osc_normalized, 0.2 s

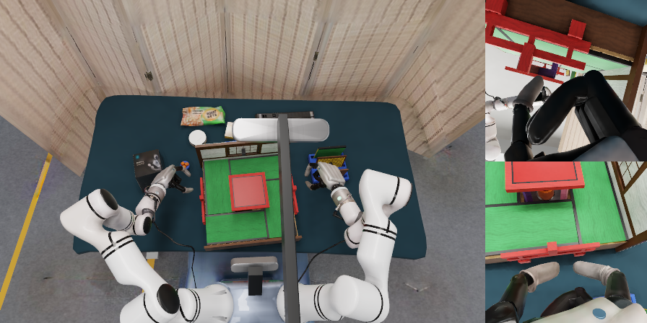R 402 -212 173, 11 56 -82, 99 -6 8, 16, tips 14 96 114, 4 116 149, -8 77 94, -25 82 77, -43 75 77. L 416 220 130, 7 -91 -41, 95 19 -26, 59, tips 24 87 129, 44 136 145, 34 76 79, 51 74 70, 61 80 51. Camera 15 45 1238, 40 -2 -92, -3 -100 1

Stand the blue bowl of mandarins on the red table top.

[0.000, 0.000, 0.000, 0.000, 0.000, 0.000, 0.57, 0.000, 0.000, 0.000, 0.000, 0.000, 0.000, 0.000, 0.000, 0.000, 0.000, 0.000, 0.000, 0.000, 0.000, 0.000, 0.169, 0.087, -0.100, 0.339, -0.029, 0.058, -0.34, 0.000, 0.000, 0.000, 0.000, 0.000, 0.000, 0.000, 0.000, 0.000, 0.000, 0.000, 0.000, 0.000, 0.000, 0.000]
